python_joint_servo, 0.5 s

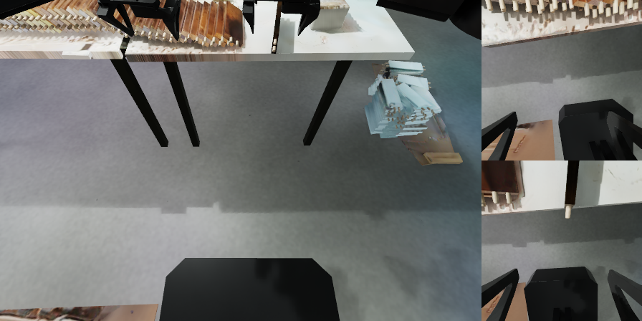R joints -87 10 90 -66 -91 -60 73, 712 -51 116, 24 -2 -97, -8 -100 0, 99. L joints 85 -36 -86 83 85 39 -78, 679 213 126, 24 -3 -97, -14 -99 0, 99. Torso joints 140. Base. Camera 219 27 382, 50 0 -87, 0 -100 0
right.servo_j([-1.524, 0.167, 1.573, -1.145, -1.587, -1.054, 1.272])
right.gripper.move(0.099)
left.servo_j([1.489, -0.634, -1.495, 1.450, 1.483, 0.673, -1.358])
left.gripper.move(0.099)
torso.move(0.140)
base.move(0.000, 0.000, 0.000)

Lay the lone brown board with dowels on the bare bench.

right.servo_j([-1.532, 0.150, 1.598, -1.117, -1.640, -1.045, 1.244])
left.servo_j([1.516, -0.624, -1.552, 1.434, 1.538, 0.668, -1.322])
base.move(0.000, 0.000, -0.001)
